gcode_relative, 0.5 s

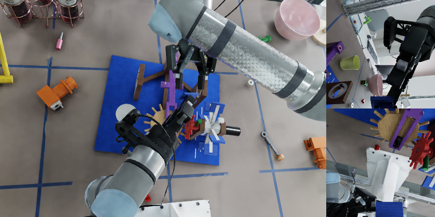R 404 -7 297, -89 4 -46, 8 -97 -23, 62. L 363 0 287, 76 -62 -19, 6 -23 97, 20. Camera 152 199 850, 32 -22 -92, -8 -98 20

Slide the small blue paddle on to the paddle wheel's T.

T1 G91 G1 X-2.1 Y0.5 Z-1.0 A0.0 B0.0 C0.0 S62.0
T2 G91 G1 X0.0 Y0.0 Z0.0 A0.0 B0.0 C0.0 S0.4
